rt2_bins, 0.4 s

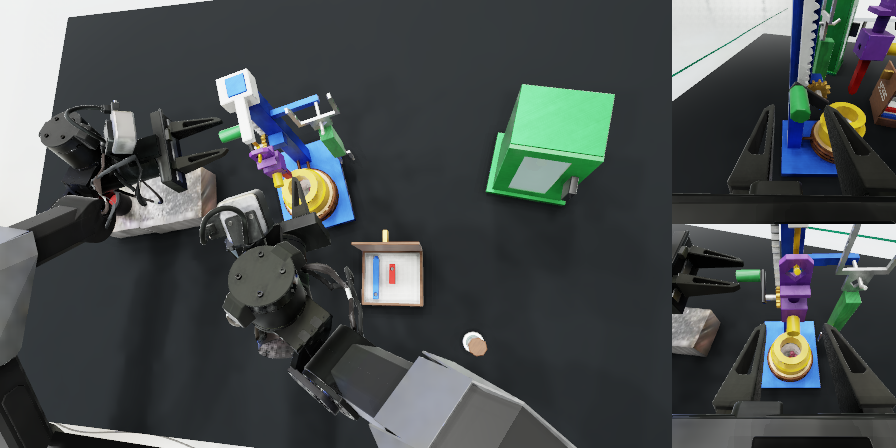R 429 11 207, 89 27 -37, 29 -96 0, 45. L 521 123 161, 29 -95 -8, -96 -29 -1, 39. Camera 302 -190 703, 17 24 -96, 5 -97 -23

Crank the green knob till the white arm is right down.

0 128 128 128 128 128 128 129 130 120 127 128 128 128 147
